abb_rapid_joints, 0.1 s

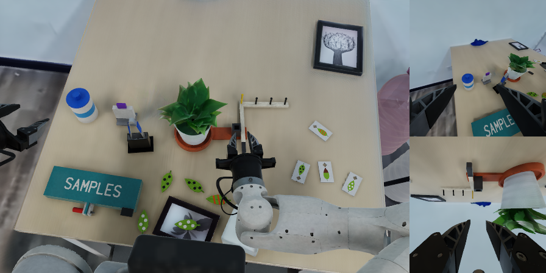R joints -29 -44 -20 -121 -115 18 72, 442 -70 140, 95 14 -29, -15 99 1, 30. L joints 129 -42 -152 -120 -39 53 -48, 356 415 285, 77 -29 -57, -34 -94 1, 80. Camera 20 -25 988, 43 6 -90, 13 -99 0
T_ROB_R: MoveAbsJ [-29.1,-43.7,-20.2,-120.8,-114.8,17.7,71.9], vmax, fine, tool0;
T_ROB_R: g_MoveTo 30.2;
T_ROB_L: MoveAbsJ [129.0,-42.3,-152.1,-119.7,-39.1,53.4,-47.9], vmax, fine, tool0;
T_ROB_L: g_MoveTo 79.6;

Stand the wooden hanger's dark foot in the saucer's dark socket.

T_ROB_R: MoveAbsJ [-24.0,-41.2,-16.0,-121.4,-98.6,10.5,65.1], vmax, fine, tool0;
T_ROB_R: g_MoveTo 30.4;
